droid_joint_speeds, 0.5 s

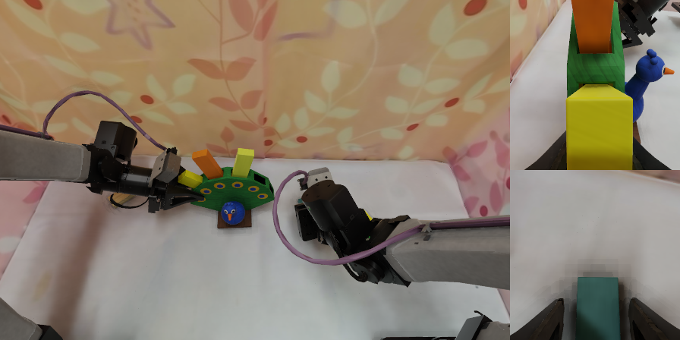R joints 43 97 27 17 19 22, 285 -123 25, 65 16 -74, 24 -97 1, 43. L joints -6 112 50 -14 70 69, 300 118 84, -2 -94 -33, -100 -1 10, 27. Camera 53 3 574, 52 -1 -86, -1 -100 0

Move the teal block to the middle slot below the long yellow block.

[0.00, 0.02, -0.01, 0.02, 0.00, 0.00, 0.53, 0.00, 0.00, 0.00, 0.00, 0.00, 0.00, 1.00]
